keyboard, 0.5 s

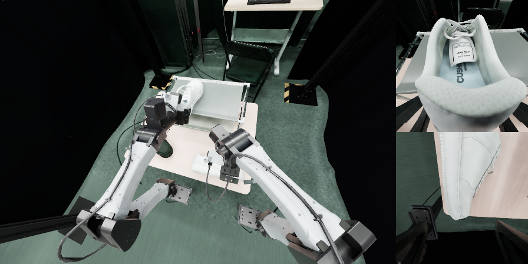R 71 550 97, 4 100 -7, 26 6 96, 97. L -139 456 360, 29 49 82, 94 -1 -33, 81. Camera 717, -11 89 45, 99 13 0

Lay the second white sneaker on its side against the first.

L> d1 r1 x41
